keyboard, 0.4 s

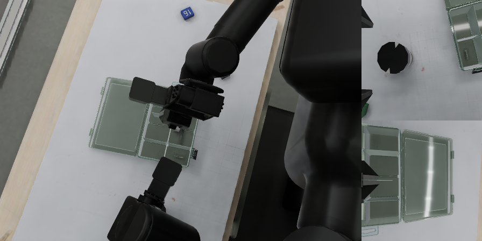R -36 1007 249, -33 94 8, 22 0 98, 1. L -71 976 -2, 0 100 0, 90 0 -44, 83. Camera 1103, 0 97 23, 100 0 0

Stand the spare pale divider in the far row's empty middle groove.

R> a11 f10 s6 x1
